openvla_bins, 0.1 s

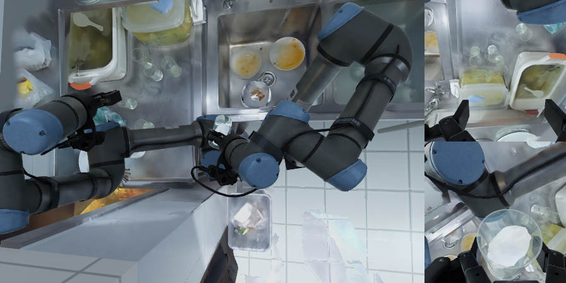R 27 -15 786, -24 -25 94, -87 -39 -32, 64. L -321 -131 706, -2 -38 92, -98 17 5, 88. Camera 1575, -20 -5 -98

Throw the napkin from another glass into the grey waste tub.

133 138 119 130 127 118 69 128 128 128 128 128 128 255
